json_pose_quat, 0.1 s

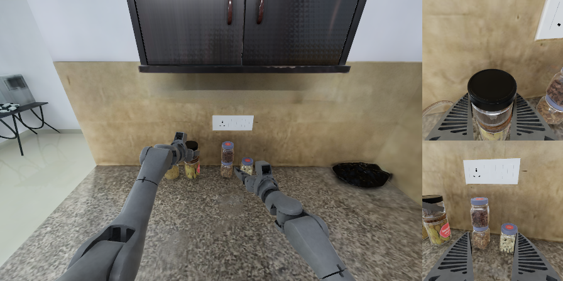R 528 -131 163, 95 16 -28, 17 -99 0, 93. L 661 146 166, 85 -15 -51, -18 -98 -1, 89. Base. Camera -105 28 675, 87 1 -50, 1 -100 0
{"right": {"position": [0.528, -0.131, 0.163], "rotation": [0.051, -0.796, -0.069, -0.600], "gripper": 0.093}, "left": {"position": [0.661, 0.146, 0.166], "rotation": [0.040, 0.866, -0.080, 0.492], "gripper": 0.089}, "base": [0.000, 0.000, 0.000]}

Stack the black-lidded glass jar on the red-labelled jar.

{"right": {"rotation": [0.051, -0.795, -0.068, -0.601], "gripper": 0.095}, "left": {"position": [0.665, 0.145, 0.164], "rotation": [0.045, 0.864, -0.080, 0.495], "gripper": 0.079}}
